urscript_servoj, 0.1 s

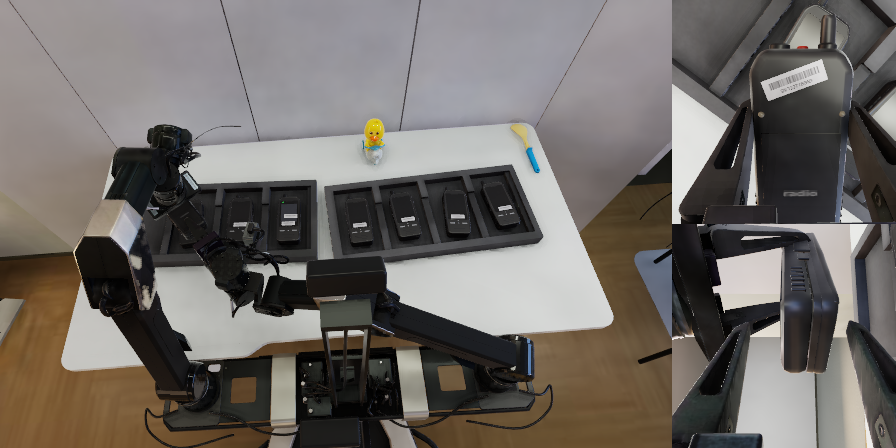R joints 74 158 -132 -26 -36 90, 280 300 145, 79 62 0, 0 0 -100, 59. L joints -5 106 -97 62 17 -40, 346 349 149, 33 26 -91, 62 -79 -1, 54. Camera -161 11 890, 50 -1 -86, -5 -100 -2
servoj([1.2964, 2.7500, -2.3037, -0.4498, -0.6294, 1.5793]) # right
rq_move(98) # right
servoj([-0.0872, 1.8455, -1.6995, 1.0850, 0.2996, -0.7035]) # left
rq_move(111) # left

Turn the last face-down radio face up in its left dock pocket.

servoj([1.2829, 2.7931, -2.4142, -0.3938, -0.6089, 1.5814]) # right
rq_move(204) # right
rq_move(220) # left
